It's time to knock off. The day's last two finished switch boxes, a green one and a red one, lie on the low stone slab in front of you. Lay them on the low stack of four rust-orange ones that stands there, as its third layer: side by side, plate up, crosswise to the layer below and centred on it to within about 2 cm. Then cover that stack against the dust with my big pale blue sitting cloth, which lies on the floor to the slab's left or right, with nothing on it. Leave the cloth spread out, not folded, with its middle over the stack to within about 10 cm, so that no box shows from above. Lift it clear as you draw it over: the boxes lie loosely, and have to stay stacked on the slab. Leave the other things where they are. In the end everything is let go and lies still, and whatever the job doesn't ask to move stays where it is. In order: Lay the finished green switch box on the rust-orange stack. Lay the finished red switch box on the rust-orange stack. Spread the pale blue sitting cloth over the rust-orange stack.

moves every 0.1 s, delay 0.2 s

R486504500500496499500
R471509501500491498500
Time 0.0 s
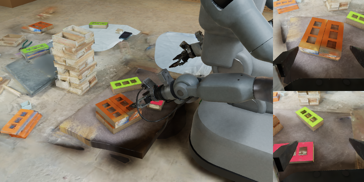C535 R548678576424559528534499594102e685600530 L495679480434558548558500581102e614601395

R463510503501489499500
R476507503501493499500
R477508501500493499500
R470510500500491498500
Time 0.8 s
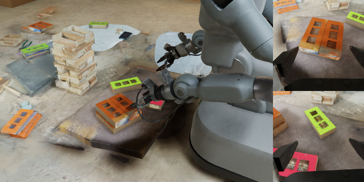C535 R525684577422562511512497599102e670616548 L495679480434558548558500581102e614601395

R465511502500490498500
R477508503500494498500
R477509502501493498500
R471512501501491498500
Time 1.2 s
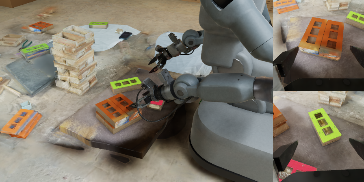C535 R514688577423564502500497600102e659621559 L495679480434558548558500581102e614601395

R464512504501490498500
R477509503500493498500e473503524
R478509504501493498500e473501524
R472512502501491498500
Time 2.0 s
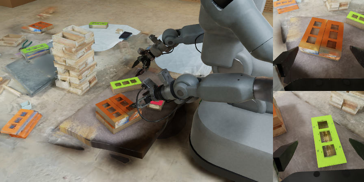C535 R490695577428567485476496597102e634625576 L495679480434558548558500581102e614601395

R482507502500495499500
R486506500500496499500
R489505501500497499500
R491504500
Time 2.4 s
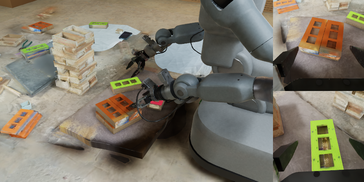C535 R483697578430568479469497595102e624625580 L495679480434558548558500581102e614601395

R492503500501498499500
R493503499e490496507
R493502500500498500500e489496508
R494504501500497500500
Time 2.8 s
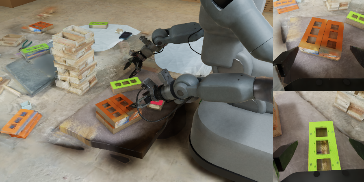C535 R479698577431569477466497594102e619625581 L495679480434558548558500581102e614601395

R496504501
R498502501
hold
hold
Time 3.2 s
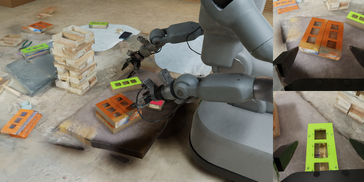C535 R477699578432569476464497593102e616624583 L495679480434558548558500581102e614601395

hold
R504514499500501500500
R508529499
R509534499
R506529500
R502523501
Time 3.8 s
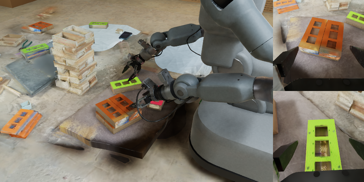C535 R478706577431569476464497593102e616625581 L495679480434558548558500581102e614601395

R501523502
R500515502
R501506502
R500500502500501500460
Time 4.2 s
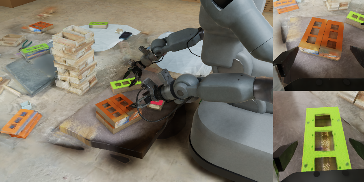C535 R479715577432569476464497593102e614626579 L495679480434558548558500581102e614601395

R499499502500501500460
R499499501500501500460
R500499500500501500460
R500499500500500500460
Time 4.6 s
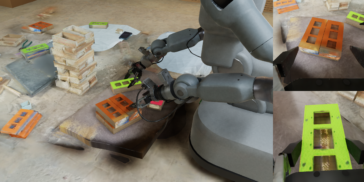C535 R479716577432569476464497593081e613626579 L495679480434558548558500581102e614601395

R499499501500500500460
R499478501
R500457501
R496442500
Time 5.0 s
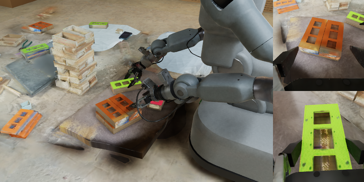C535 R480715577432570477465497594081e614626579 L495679480434558548558500581102e614601395

R496441497
R497463497
R497485498
hold
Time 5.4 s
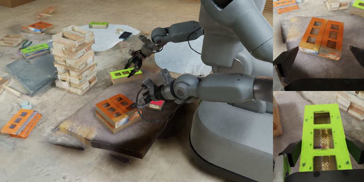C535 R480696578432570477465497594081e619623583 L495679480434558548558500581102e614601395

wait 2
R497496485500498500490
R494493470500496500490
R490490462500494501490
R489491464500494501490
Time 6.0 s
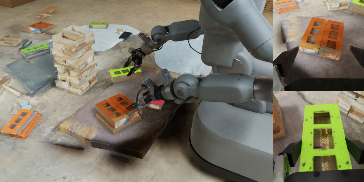C535 R479694574433570476464497593081e619623583 L495679480434558548558500581102e614601395

R489492465500495500490
R490493464500495500490
R490494464500494501490
R490496465501494501490
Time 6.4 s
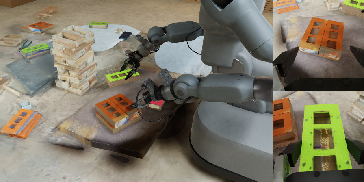C535 R475691559435570471457498590081e615625581 L495679480434558548558500581102e614601395

R490498464500494500490
R490499463500495500490
R491500465500495500490
R491501465500495500490e484500496
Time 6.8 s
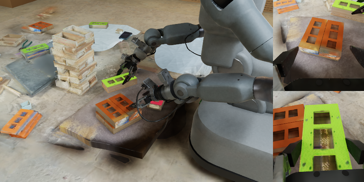C535 R471690544437569465450497586081e609626578 L495679480434558548558500581102e614601395

R491501466501495500490e482499497
R491501465501495500490
R491501465500494500490
R494501480500497501490
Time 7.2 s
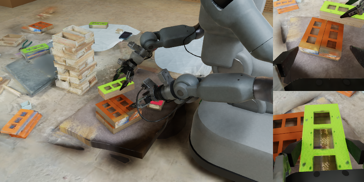C535 R468690530440570461444497582081e603627575 L495679480434558548558500581102e614601395

R494502485500498501490
R495504484501497500490e488498499
R494503479500497500490e485496500
R494502485500498500490
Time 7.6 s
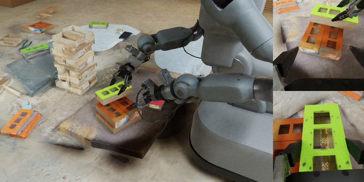C535 R466691520442569458439497579081e598627573 L495679480434558548558500581102e614601395

R496503488501498500490
R497501491
R498504495
R498507500e495496506
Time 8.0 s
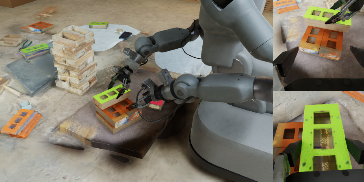C535 R464692514443569456437497577081e594627572 L495679480434558548558500581102e614601395

R499508501e495495508
R499508503
R500508502
R499505501
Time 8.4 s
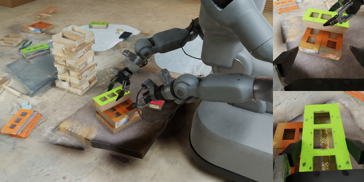C535 R464694512443569456437497577081e592626573 L495679480434558548558500581102e614601395

R499501500
hold
hold
hold
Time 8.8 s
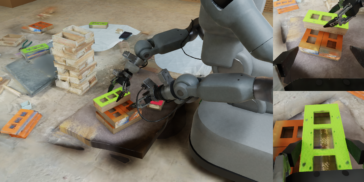C535 R464696513443570456437497577081e592626573 L495679480434558548558500581102e614601395

R499500500500500500514
R499500500500500500514
R499500500500500500512
R500501501500500500505
hold
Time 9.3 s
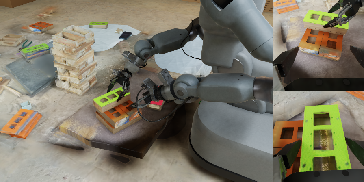C535 R463695513443569456437497577093e592626573 L495679480434558548558500581102e614601395

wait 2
R501485501
R501470501
R499461500 Le490498489
R507470509500502501500 Le487497486
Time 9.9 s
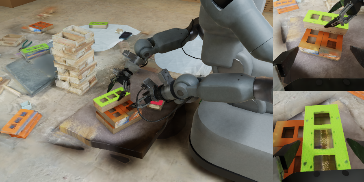C535 R464693513444570457437497577094e593625574 L495679480434558548558500581102e614601395

R517480520500504501500e522494521
R521487524501505500500e525494522
R522493524501505500495
R523496522500505500495 Le489498489
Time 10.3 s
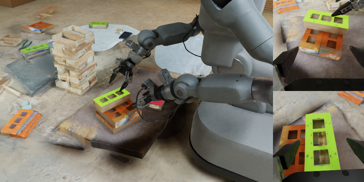C535 R468683519441570459440496580094e598624580 L495679480434558548558500581102e611601392

R525501528501506500500 Le488498488
R515499517501504500500
R515499516500504500500e518492513
R519498522500505501500e523489516
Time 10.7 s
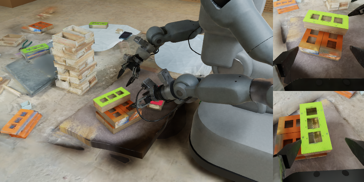C535 R477682530439571465446495584090e610622585 L495679480434558548558500581102e609600390

R525503530502505500500
R517500515501503500500
R515498516500504500494
R520499522500505500494 Le494499494
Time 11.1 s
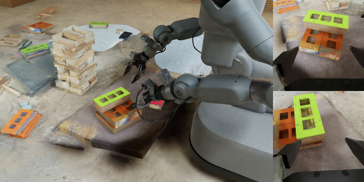C535 R484683539437571470452494588090e619619590 L495679480434558548558500581102e609600389

R524502530501506500500e527483516 Le494499494
R516500517501504500500e515485515
R516500517502504500500
R520499520501505500500
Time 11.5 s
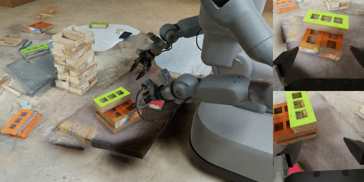C535 R492683549435572475459494591084e628615593 L495679480434558548558500581102e608600388

R525502528501506500500
R515500517500503500500e514484512
R516500518500504500494e512482514
R519499523501505500494
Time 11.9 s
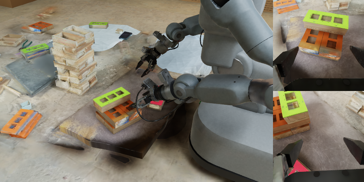C535 R500683557433572480465493593084e636610597 L495679480434558548558500581102e608600388

R526503527502506499500
R516500517501503500500
R516500517500503500500 L505502509499505500500
R519500522500505500500 L509503518499510500500
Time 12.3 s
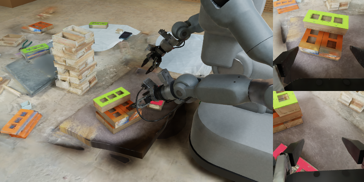C535 R508684567433573486471492595079e642603601 L495679480434558548558500581102e607600387

R525503528502506499500e517475510 L512505521498513499500
R516501517501504500500e509481509 L508505513498508499500
R517502516501504500494 L507504513499508500500
R521504520500505500494 L511506518499511500500
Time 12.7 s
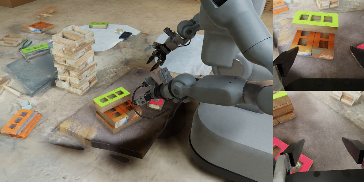C535 R515684576432573492478491597079e648596603 L498679487440559555568501573102e602601385

R526506527501506499495 L512506520498513500500
R517504519501504499500 L508504513498508499500
R517506517501504499500 L507504513498508499500
R521507522501505500500 L511505519498511499500
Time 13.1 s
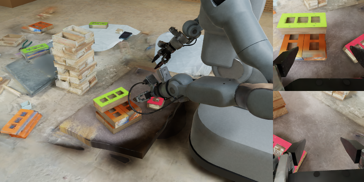C535 R523686584432573497485490598073e653588605 L501681494449560562578502563102e595602383

R527510528501506499500 L511505521498512500500
R518507519501504499500 L508504513499508500500
R517508518501504500494 L508505513499508500500
R521510521501505500494 L511507517498511499500
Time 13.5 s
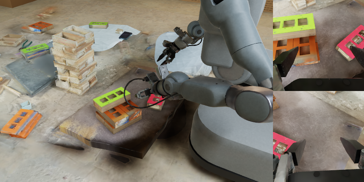C535 R532689594432573503492489599073e657582607 L505682502459561567586503551102e587605382

R528515527502505498495 L511506520498512499500
R518509517501503499500 L506504513499508500500
R518510517501504500500 L507506513499508500500
R521512520501505500500 L511509517498511500500
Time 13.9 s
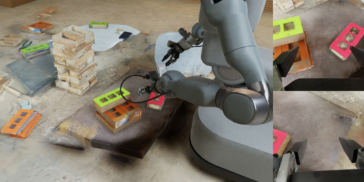C535 R539692601432573507497488599067e659578607 L508683509468563571592503539102e580608382

R528518525501505499500 L511509520498512500500
R518512517501503499500 L507506513498508500500
R519513516501504499493 L507508513498508500500
R522514518501505500493 L511511517498511499500
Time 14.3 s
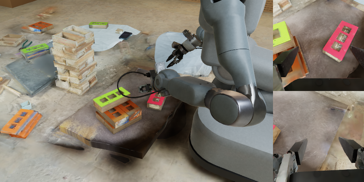C535 R547697608433573512503487599067e661576607 L512686516478564574597504525102e572611384

R528519523501505499495 L511512520498512499500
R519514515500503498500e506503495 L505508512498508500500
R519514515500504499500e507504494 L506509513498508500500
R520514518501505500500 L510512517498511500500
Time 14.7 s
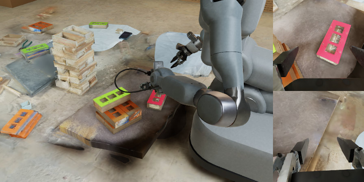C535 R556702615434573516509486599060e662576606 L516689523489565575599504511102e564615388

R528519522501505499500 L511513520498512500500
R518512515501503499500 L507509513499507500500
R519514515501504499493 L507509514499508499500
R521515518501505500493 L511512518498511499500
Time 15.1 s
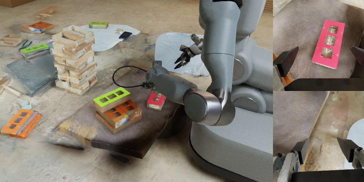C535 R563707622435573521514485598060e664577604 L520693530500567574600504497102e556619394

R526518521501505499495 L508511521499511500500
R519513515500503499500 L507508514499508500500
R515511512500503499500 L505508510498506500500
R514509511500503500500 L506507510499506500500
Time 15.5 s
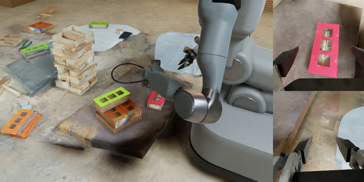C535 R571713629437573525520484597054e665579603 L523696537510568573599503483102e549622400

R513509510500503500500 L506506510499506499500
R511508509 L505506508499505499500
R508506507501502500500 L503505507499504500500
R507504506 L503505505499503500500
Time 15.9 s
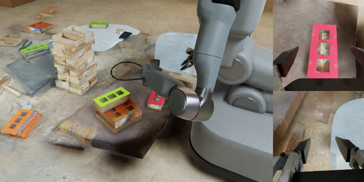C535 R576716633438573528524484596054e665581602 L526699541517569570597502475102e545624405

R506504504 L503503505500503500500
R506504505500501500500 L503503504
R506504504 L503503504499502500500
R505503504500501500500 L503503504499503500500
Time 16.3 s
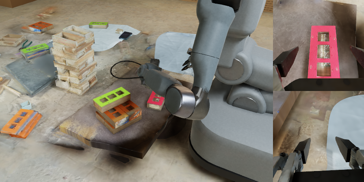C535 R579718636438573530525483595054e665582601 L527700544519569569596503471102e543625408

R503502503 L502502503
R501501501 L501502501
hold
hold
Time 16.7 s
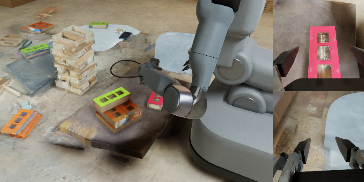C535 R581719637439573530526483595054e665583600 L527701545521570568595503468102e542626410

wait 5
L501515500
L501530501
L502537499
L500535498
L499533499
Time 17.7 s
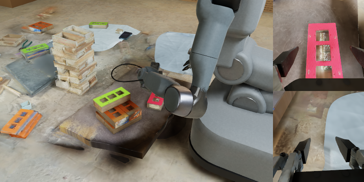C535 R581719637439573530526483595054e665583600 L528708546522570569595503468102e543627412

L499520499
L499508498
L498500500500499500460
L498499500500499500460
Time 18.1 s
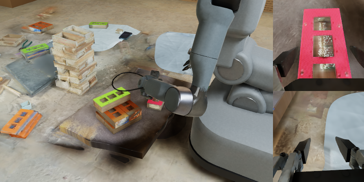C535 R581719637439573530526483595054e665583600 L529718545522570568595502468102e544629415

L499499500500499500460
L500500500500499500460
L500500500500500500460
L500499500500500500460
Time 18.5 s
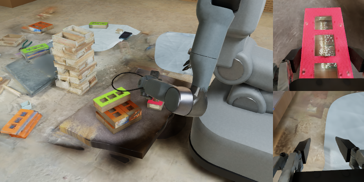C535 R581719637439573530526483595054e665583600 L528718545521570568595502468081e544628415

L500478500
L500457501
L499442504
L500441505
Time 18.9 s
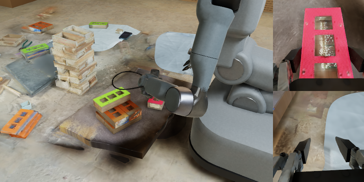C535 R581719637439573530526483595054e665583600 L528714544521571567595501469081e544628413

L501443503
L500443504
L500464504
L499485504
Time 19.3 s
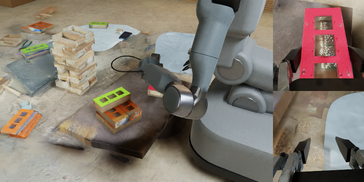C535 R581719637439573530526483595054e665583600 L529692545521571567595501469081e542625408

L500499499
hold
hold
hold
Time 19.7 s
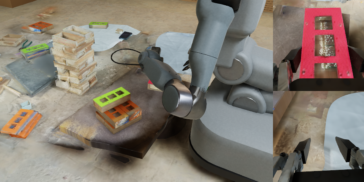C535 R581719637439573530526483595054e665583600 L528686545521570568595502469081e540624407

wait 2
L490496490500503500490
L480493479500507500490
L468493474500507501490
L477497484500504501490
L479498483500505501490
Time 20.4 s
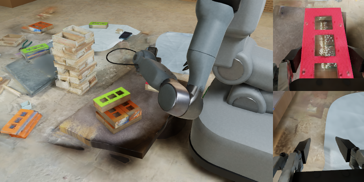C535 R581719637439573530526483595054e665583600 L525684540526570567592501462081e536621404

L479497478500508500490
L468498473499507501490
L478499483500504501490
L479500483500504501490
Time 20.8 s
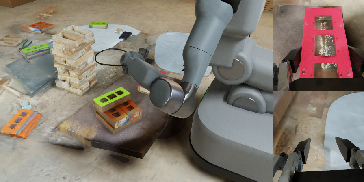C535 R581719637439573530526483595054e665583600 L517682532533570564588502453081e530616401

L478500477500507500490
L468501473499507501490
L477501482499504500490
L479501483500504500490
